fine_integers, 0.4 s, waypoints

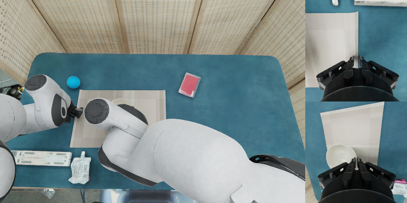R 436 162 99, 19 1 -98, -98 -9 -19, 6. L 469 396 28, -1 0 -100, -9 100 0, 19. Camera 227 -3 874, 38 4 -92, 10 -100 0
43556,16190,9874,-22132,20233,-1961,556,46900,39636,2847,1440,-31267,-54,1862

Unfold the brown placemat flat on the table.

43556,17133,6962,-22121,20218,-1936,0,46810,39741,5973,1467,-31295,-54,3607
